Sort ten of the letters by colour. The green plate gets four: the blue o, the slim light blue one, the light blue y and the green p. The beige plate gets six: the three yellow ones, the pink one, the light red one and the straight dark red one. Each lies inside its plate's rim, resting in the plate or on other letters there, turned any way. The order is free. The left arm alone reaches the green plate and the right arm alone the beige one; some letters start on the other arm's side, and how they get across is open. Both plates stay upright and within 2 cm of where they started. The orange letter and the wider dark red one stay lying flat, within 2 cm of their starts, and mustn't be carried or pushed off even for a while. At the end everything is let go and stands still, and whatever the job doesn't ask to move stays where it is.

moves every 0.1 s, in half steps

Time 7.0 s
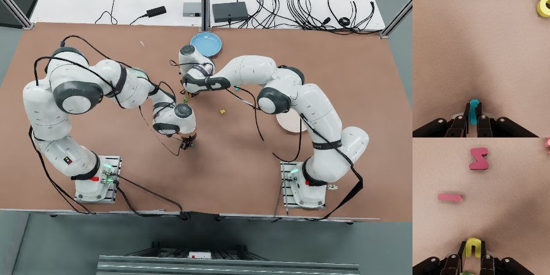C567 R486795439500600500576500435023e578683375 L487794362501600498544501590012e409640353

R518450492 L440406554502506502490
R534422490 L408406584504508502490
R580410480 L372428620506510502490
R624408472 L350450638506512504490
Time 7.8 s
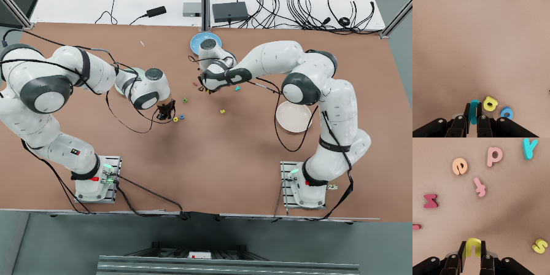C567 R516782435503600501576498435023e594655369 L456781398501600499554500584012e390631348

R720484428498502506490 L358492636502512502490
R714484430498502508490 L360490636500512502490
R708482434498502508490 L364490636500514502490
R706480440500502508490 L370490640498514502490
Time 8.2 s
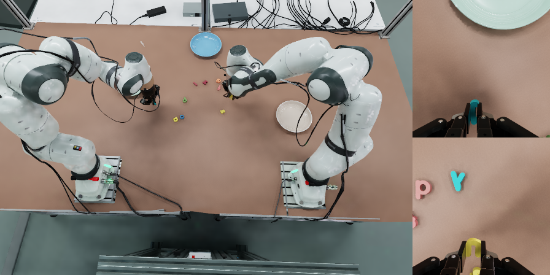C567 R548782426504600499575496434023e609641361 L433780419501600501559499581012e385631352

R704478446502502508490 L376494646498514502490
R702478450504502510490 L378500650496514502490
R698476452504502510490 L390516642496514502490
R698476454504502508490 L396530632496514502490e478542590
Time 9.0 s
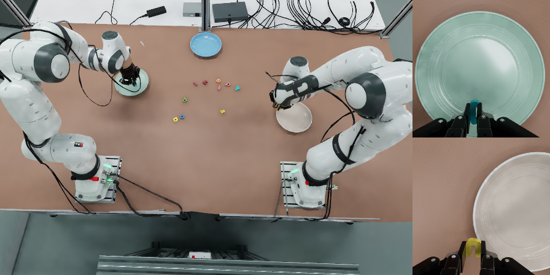C567 R609783411503600496575495434023e629628341 L405786450501600499566500575012e378638369

R618512482508502508490 L504550518
R582526492508502508490 L502540514
R540536504508502506490 L498524514
R516544514508500506490 L496514514
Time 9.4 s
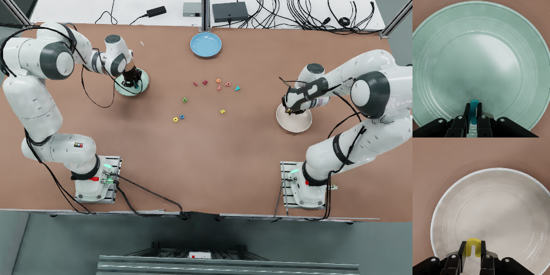C567 R622787406502600497574497433023e632628340 L406791450501600499567500574012e379641373

R504544520506500504490 L496506514
R502542524506500504490 L498504514
R502530526 L498504512
R502518528 L498504512
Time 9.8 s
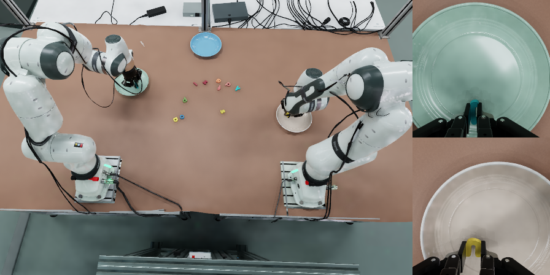C567 R622792405501600498575498433023e631629345 L406791450501600499568500573012e379641374

R502508530 L498504510
R502502532506502502490 L498504508
R502500528 L500504504
R502502520
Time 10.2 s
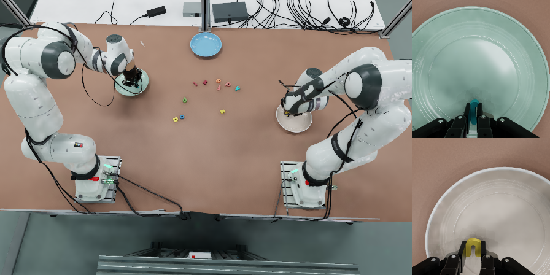C567 R622792408500600500574500433023e631630347 L406792452500600500568500573012e379642375

R504504510
R504504504
hold
hold
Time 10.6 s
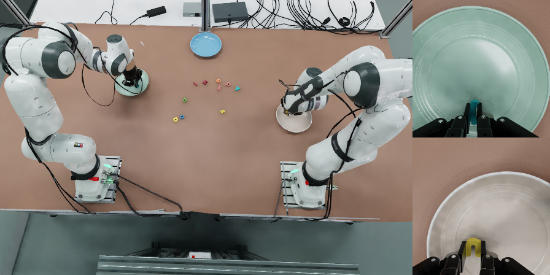C567 R622793409500600500574500433023e631630348 L406792452500600500568500574012e379642375

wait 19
R498502498 L500506498
R498508498 L500512498
R498510498 L500514498
R500512498 L500516498
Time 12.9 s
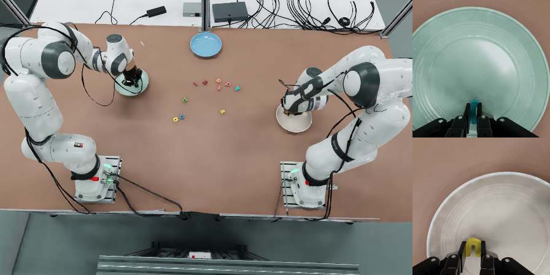C567 R622793409500600500574500433023e631630348 L406792452500600500568501574012e379642375

R500512498500498500514 L500518498500500500514
R500512498498498500510 L500518498500500500510
R500492496498500500510 L500498498500500500510
R500472496 L500476498
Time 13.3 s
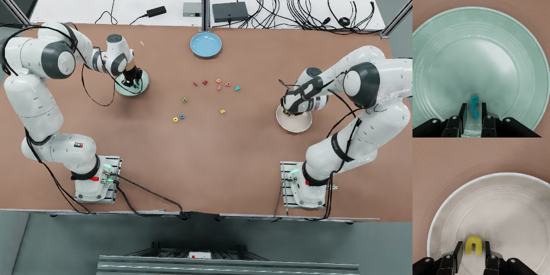C567 R622793410500600500574500433033e631630348 L406792452500600500568501574023e379642374

R486444502 L512450490500506498500
R472420508498498500500 L522426482500514498500
R432416524 L556426458500538498500
R394424538500494500500 L580436436500558498500
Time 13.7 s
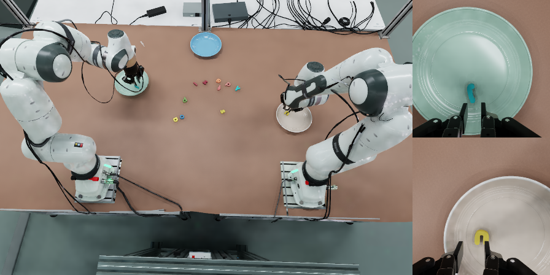C567 R618784412500600501575501434033e631628341 L411783450499600500575501566022e379638369

R354450554498494500538 L612462408500580498540
R328478564496492500537 L630484390500594498540
R316498572494492500536 L638498384500604498540
R310516580494494498522 L642504384500608500534
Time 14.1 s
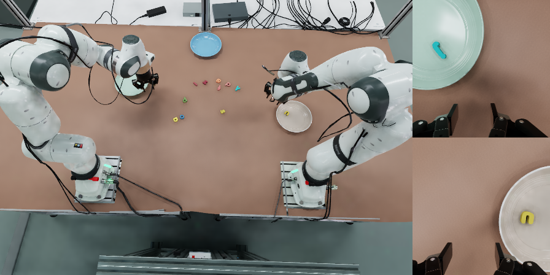C567 R595775420499600504579503439066e627628340 L431779435499600499596501527055e383635362

R310530586492494498509 L642504390500610500521
R310538590492494496500 L642502394502610498509
R310540592490492496500 L642504396500610498500
R310540592492492496500 L642508396500608498500
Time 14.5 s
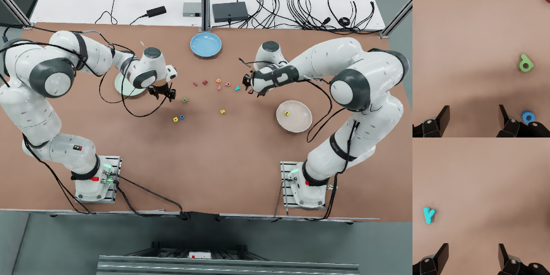C567 R568775432498600503582503443071e619634353 L454779418499600500596501472070e389635359

R310540592492492496500 L634520404498600498500
R310540592494494496500 L630534416498594498500
R322552586494494496500 L604556442496572498500
R336562582494496494500 L582574464494552498500
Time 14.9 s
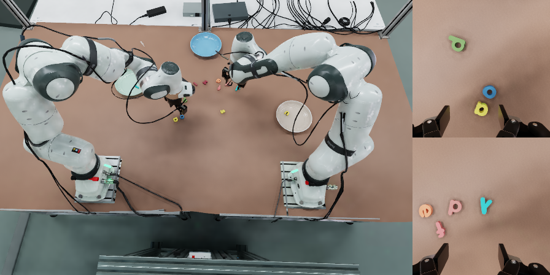C567 R541776443498600502585503448071e608644365 L470781405498600503575504434070e394637360

R374582564494498494500 L554584484492532496500
R406598550496500494500 L536588500492518496500
R446604534496500494500 L526578508494510494500
R474604522496502494500 L522566510496506494500
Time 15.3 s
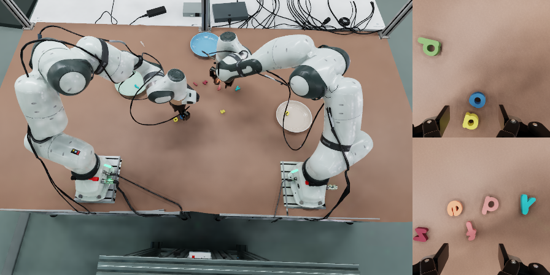C567 R528785449498600500587502450071e600656374 L473791403497600501569502427070e398642367

R488588514498504494500 L522544508498504494500
R492574512 L522528506
R490554510 L520516504
R490540508 L520512504
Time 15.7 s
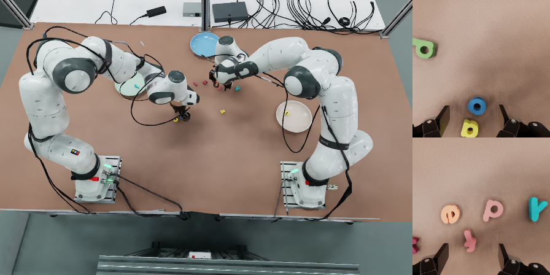C567 R528792450499600499587500450071e598660377 L473794403498600500568502427070e399644370

R490532506 L518512504
R490530506 L514514504
R492530504 L510512502
R492530504 L506510502
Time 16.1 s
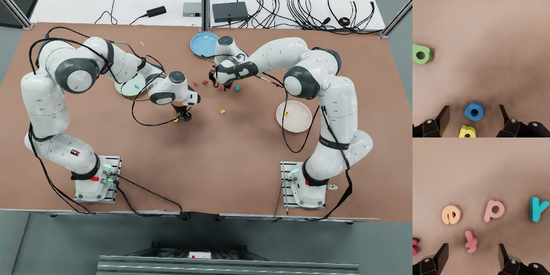C567 R528792450499600500586500450071e597661377 L475795404499600500568501426070e400645371

R492530504 L504506500
R492524504 L500500500
R496514506
R498504504 L498496500
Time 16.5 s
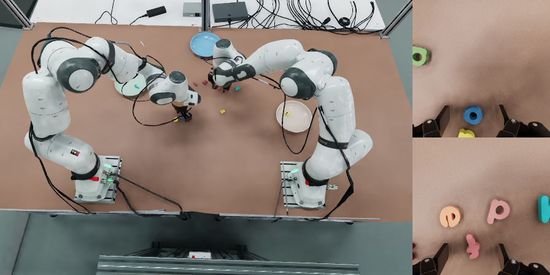C567 R527796450500600500586500449071e595664378 L476796404500600500568500426070e401646372

R502496502 L498496500
R502492500 L498496500
R504492498 L498496500
R504494496 L498496500
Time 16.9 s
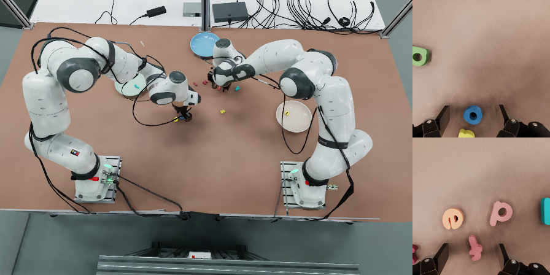C567 R526796451500600500586500449071e595664378 L476796404500600500568500426070e401646371

R504494494 L498496500
R504494494 L498496500
R504494494 L498496500
R504494494 L498496500
R504494494 L498496500
R504494494 L498496500
R504496494 L498496500
R506496494 L498498498
R506498492 L496498498
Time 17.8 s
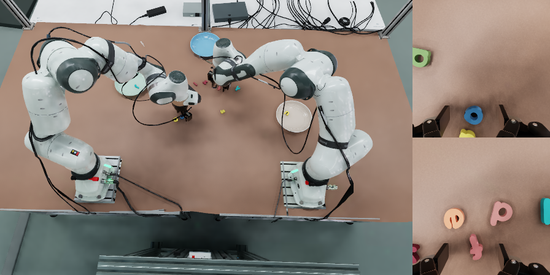C567 R526796451500600501586500449071e595664378 L476795404500600500568500426070e400646371

R506500492 L496500496
R504500494 L496500496
L496500496
L496500496
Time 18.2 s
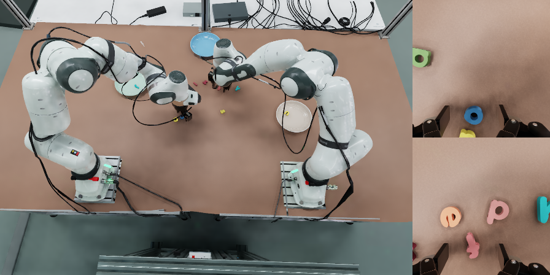C567 R527796450501600500586500449071e596663378 L476795404500600500567500426070e400646371

L496500496
L496500496
R500500502498500502460 L490500492
R500500502498500502460 L486500488
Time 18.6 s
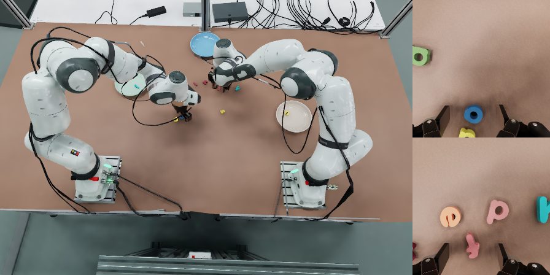C567 R527796450501600500586500449060e596663378 L475796403500600500567500426070e400646371

R500500502498500502460 L488500490500500500460
R498500500498500502460 L492498494500500500460
R498502500498498502466 L498498498500498498460
R498504498498498500473 L500498500500498498460
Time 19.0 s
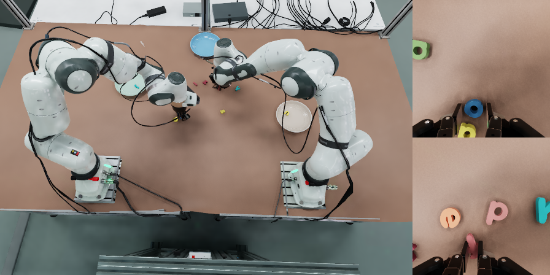C567 R527795451500600500586500448016e596663378 L474796402499600500567501426033e400645370

R496504500500498500485 L502498500500498498462
R496504500500500500485 L502498500500498498471
R496492500500500500485 L502498500500498498475
R496482500 L502498500500498498475
R510452494 L502488500500498498475
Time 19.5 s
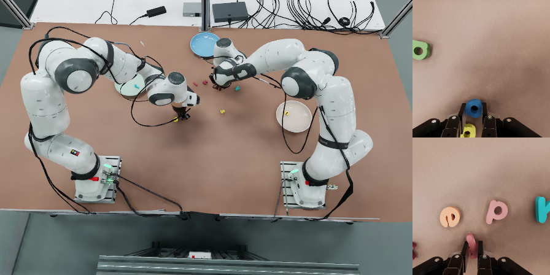C567 R527795450500600500586499449016e597662378 L474795402499600500567501426025e400645370

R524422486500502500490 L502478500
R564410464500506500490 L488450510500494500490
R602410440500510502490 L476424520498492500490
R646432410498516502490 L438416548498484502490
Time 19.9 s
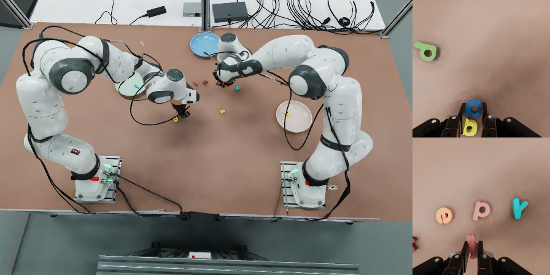C567 R535785448501600499585499447014e601654373 L473789404500600500569500428025e397642368

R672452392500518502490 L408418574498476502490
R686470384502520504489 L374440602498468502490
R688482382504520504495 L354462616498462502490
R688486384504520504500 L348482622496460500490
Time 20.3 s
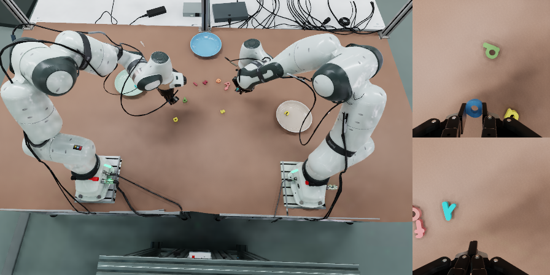C567 R561782433502600498580497440001e613640362 L456780420499600502580502440025e389636362

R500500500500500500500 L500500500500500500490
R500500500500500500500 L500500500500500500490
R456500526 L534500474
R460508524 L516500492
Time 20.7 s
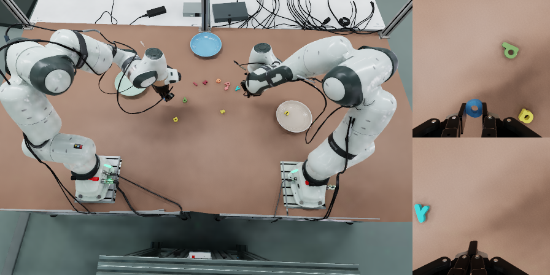C567 R567780428502600498579497439001e617636356 L452780422499600502581502441025e387636362

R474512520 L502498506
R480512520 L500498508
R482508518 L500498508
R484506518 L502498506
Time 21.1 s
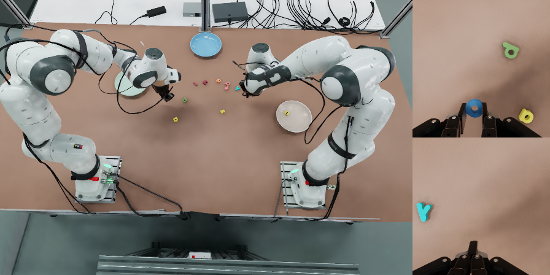C567 R566781429502600497579497439001e616637358 L452780422499600502581502441025e387636362

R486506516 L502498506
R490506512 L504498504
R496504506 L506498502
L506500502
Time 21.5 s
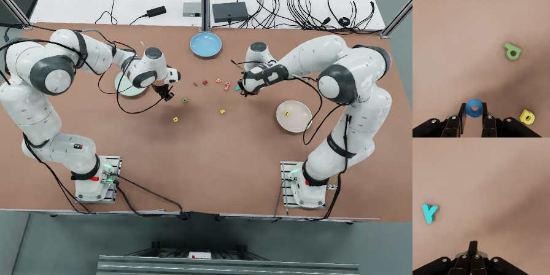C567 R564782431502600497580497439001e615638359 L452779423499600502582502442025e387636362

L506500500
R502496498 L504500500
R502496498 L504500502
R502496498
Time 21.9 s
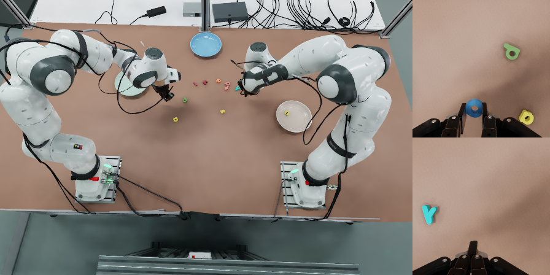C567 R564782431503600497579496439001e614638360 L452779423499600502582502442025e387636362

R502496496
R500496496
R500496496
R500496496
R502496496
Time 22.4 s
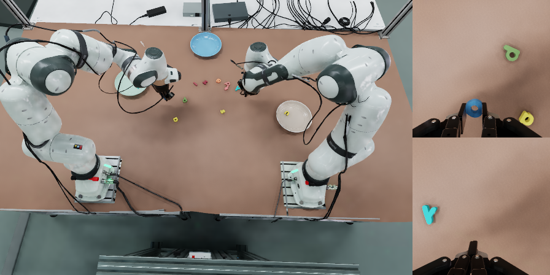C567 R564782431503600497579496439001e614638360 L452779423499600502582502442025e387636362

R488492506500500500540 L488502508498496500490
R474488516502502502540 L478502520498492500490
R434486546502504502540 L444504550498480500490
R400486570502506502540 L416504574498470500490
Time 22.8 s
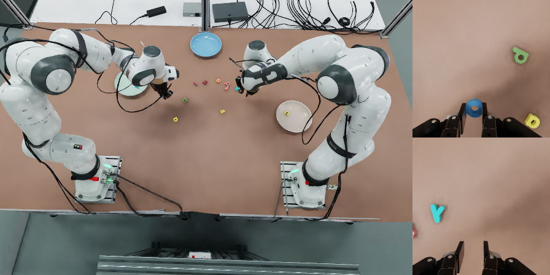C567 R560780433502600499578498438037e613639360 L448779427499600503584503446025e386636362

R372504592500506502540 L380504604496458498490
R356530604500506502527 L360504622494450498490
R380566594500506502514 L350508632494446498490
R408592578 L352514634494446498490
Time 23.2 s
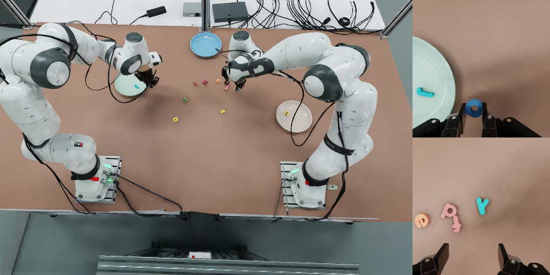C567 R542779444500600499576500435070e606646367 L426778445498600503595503469025e381637366

R448604556 L368526624494450496490
R478598540 L386538612492452496490
R492578530 L420554584492464496490
R496560526506500502500 L448564562494472496490
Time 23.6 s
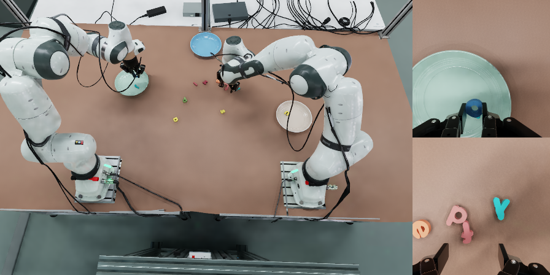C567 R538791447501600497575498434071e601655374 L407781461498600501600502491025e376641373

R496538524506500502500 L478570534494484496490
R496524522506498502500 L496570516496492496490
R496516520506498500500 L504558510
R496514520506498500500 L504548508
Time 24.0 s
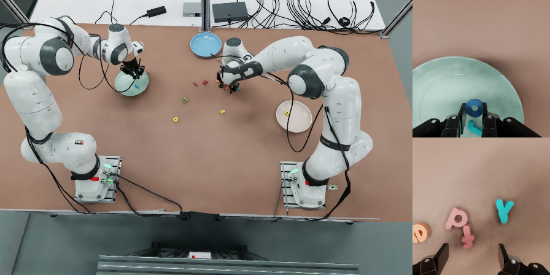C567 R538793447500600497575498434071e600657375 L406789463500600499600500496025e375646379

R496514518506498500500 L500534508
R498516518506498500500 L498522508
R500516516 L498516508
R500514514 L498512508
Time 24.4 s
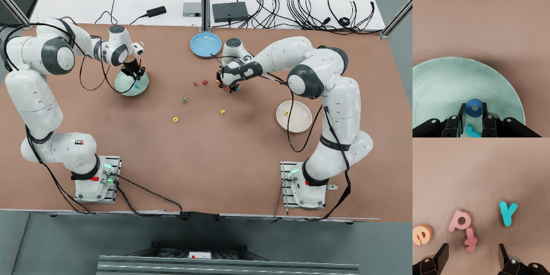C567 R537794449500600499576500435071e600657376 L406791463500600499600500497025e375647381

R500510508 L498512506
R500504506 L498514506
L498514504
R500496500 L498512504
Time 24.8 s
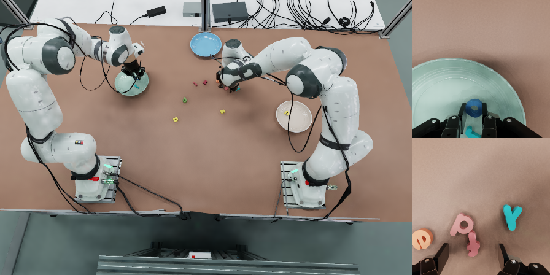C567 R537796450500600500576500435071e599659377 L406792464500600499600500496025e375648381

R500496498 L498508504
R502496498 L498502504
R502496496
R502496496 L498496500
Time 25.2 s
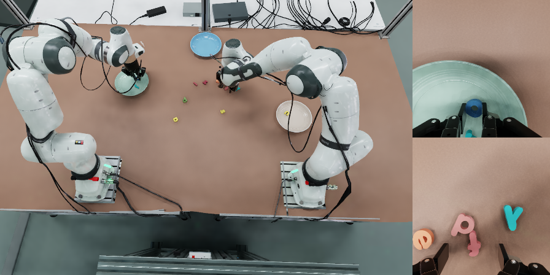C567 R537795450500600500576500435071e599659377 L406793464500600499600500496025e375649382

R502496496 L498496498
R502496496 L498498496
R502498496 L498498496
R502498496 L498498496
R502498496 L498498496
R502498496 L498498496
R502498496 L498498496
R502498496 L498498496
R502498496 L498498496
R502498496 L500498496
R502498496 L500498496
R502498496 L500498496
R502498496 L500498496
R502500496500500500460 L500502496
R502502496500500500460 L500506496
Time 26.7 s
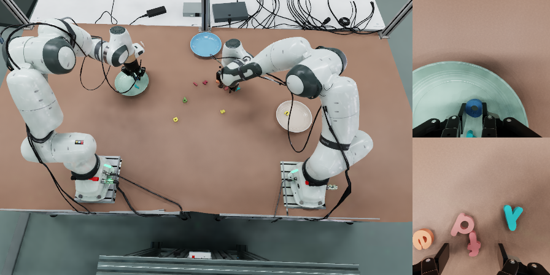C567 R537795450500600500576500435060e599659377 L406793465500600499600500496025e374649382

R502502496500500500460 L500508496
R502502498500500500460 L500510496
R502502498500500500466 L500510498500500500514
R502502498500500500473 L502508500500500500510
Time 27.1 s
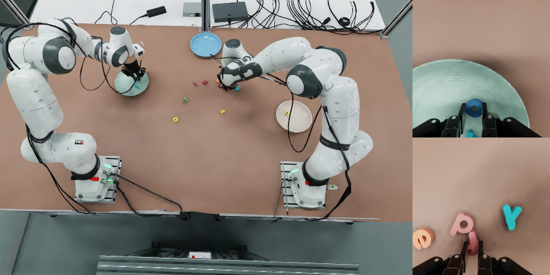C567 R537795450500600500576500435017e599658376 L406793464499600499600501496027e374648382

R502504498500500500484 L502488502500500500510
R500504498500500500484 L502468502500498500505
R500492500500500500484 L514442496500496500500
R500482498 L526420488500494500500
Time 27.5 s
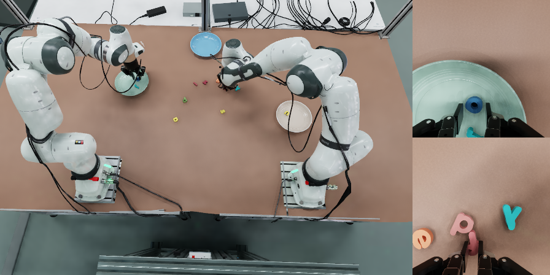C567 R537795450500600500576500435017e600658376 L406790464499600500600501496034e375647381

R514450492 L560420470498486498500
R526420484500496500490 L590430450498478498500
R562408460498488500490 L624456428498470496535
R594408440498482500490 L648478414498466496535
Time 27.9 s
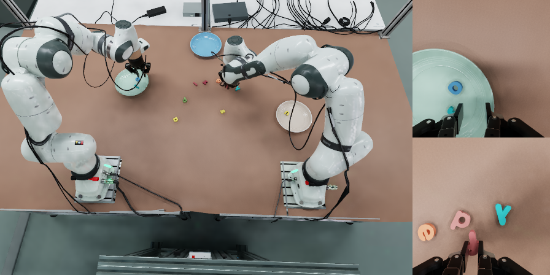C567 R540787448500600501577500436017e603652372 L418780460498600500600502506041e378642375

R634430416498474500490 L660492408496462496535
R656450398496472502490 L664496410498462496522
R666470390498468504490 L662496414498460496509
R666482388500468506490 L660496418498460496500
